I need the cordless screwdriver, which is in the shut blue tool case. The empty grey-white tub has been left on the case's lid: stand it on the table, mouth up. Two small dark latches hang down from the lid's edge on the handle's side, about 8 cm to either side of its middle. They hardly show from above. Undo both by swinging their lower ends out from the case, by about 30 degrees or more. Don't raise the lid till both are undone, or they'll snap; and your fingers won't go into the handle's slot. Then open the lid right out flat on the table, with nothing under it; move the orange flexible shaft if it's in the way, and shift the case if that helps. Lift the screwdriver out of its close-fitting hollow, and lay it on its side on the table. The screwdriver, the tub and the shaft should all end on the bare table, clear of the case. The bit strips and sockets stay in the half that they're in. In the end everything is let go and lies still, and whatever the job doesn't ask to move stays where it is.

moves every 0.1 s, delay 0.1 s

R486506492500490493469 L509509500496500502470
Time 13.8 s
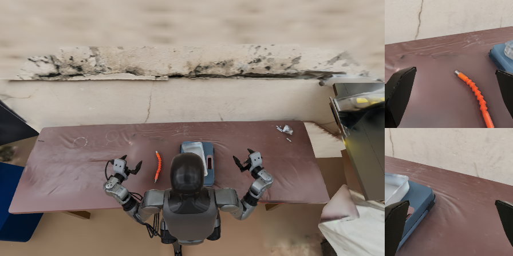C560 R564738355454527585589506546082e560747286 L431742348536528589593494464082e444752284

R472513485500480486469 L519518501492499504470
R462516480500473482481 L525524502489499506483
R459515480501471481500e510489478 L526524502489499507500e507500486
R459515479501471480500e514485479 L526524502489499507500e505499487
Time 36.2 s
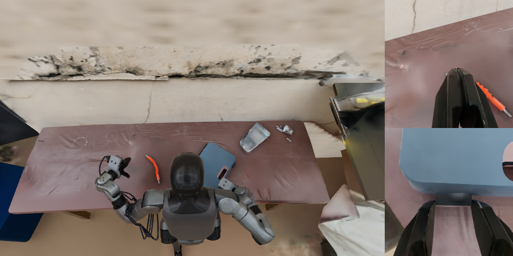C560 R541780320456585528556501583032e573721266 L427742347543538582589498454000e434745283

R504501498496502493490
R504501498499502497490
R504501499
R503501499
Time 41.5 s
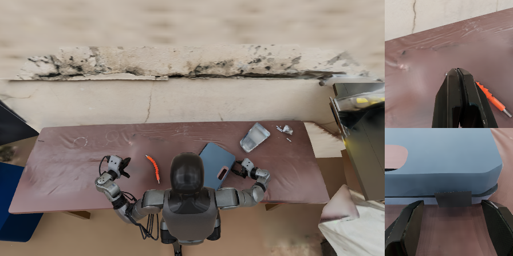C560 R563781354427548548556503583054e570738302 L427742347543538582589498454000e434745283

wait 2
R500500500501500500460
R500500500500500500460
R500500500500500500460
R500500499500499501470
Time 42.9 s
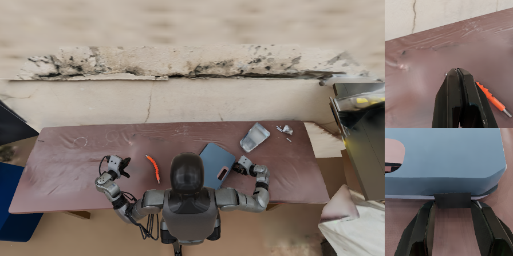C560 R564781353442573537555501583031e576731295 L427742347543538582589498454000e434745283

R505500499487502481490
R505500499487502480490
R506499499487502480490
R506499499487502480490
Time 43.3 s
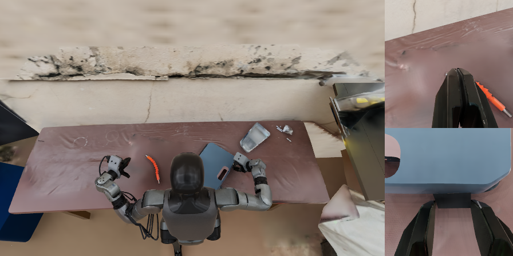C560 R565780353459587526555501584031e578726297 L427742347543538582589498454000e434745283

R506499498488502481490
R507499498488502480490
R506499499492502487490
R505500499496502494490
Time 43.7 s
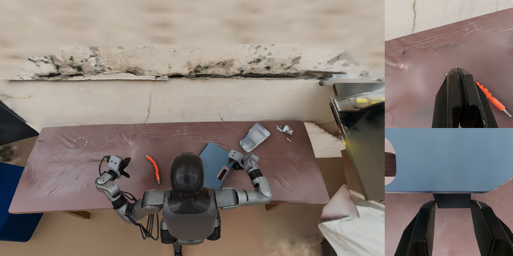C560 R565780353478597513555501583031e578724303 L427742347543538582589498454000e434745283

R504500500
R504500500
R504500500
R504499501
R504499500
R504500500
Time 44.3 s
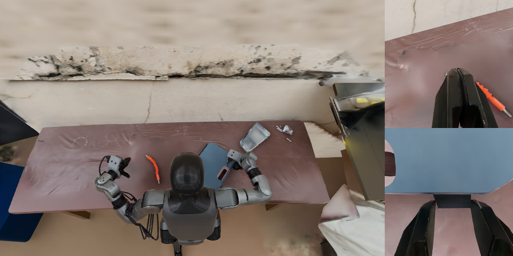C560 R565780353478597513555501583031e578723304 L427742347543538582589498454000e434745283

R502499501
R502499501
R502499501
R502500501
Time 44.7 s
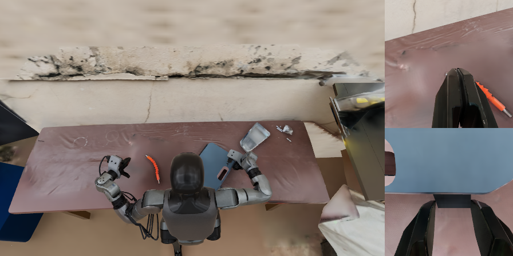C560 R565780352478597512555502583031e578723304 L427742347543538582589498454000e434745283

R502500501
R502500501
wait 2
R501492501498500495490
R500484501495500492490
R500479502494501489490
R500478501494500488490
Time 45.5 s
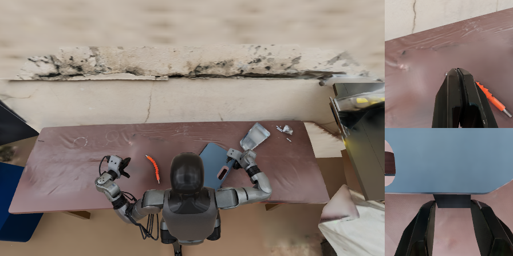C560 R565775353485599507556503583031e578721307 L427742347543538582589498454000e434745283

R500485501496500491490
R501491501498500494490
R502497501500499497524
R501497501501499498524
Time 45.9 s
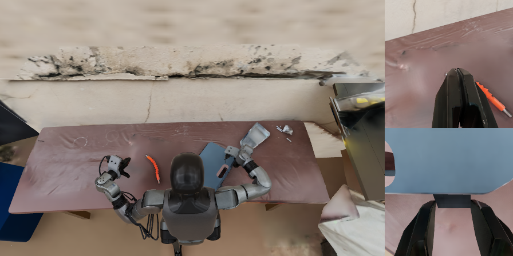C560 R565772352492600502557503582034e577718311 L427742347543538582589498454000e434745283

R500497502501498499520
R496498503501497501505
R496499503501497501500
R496499504502497501500
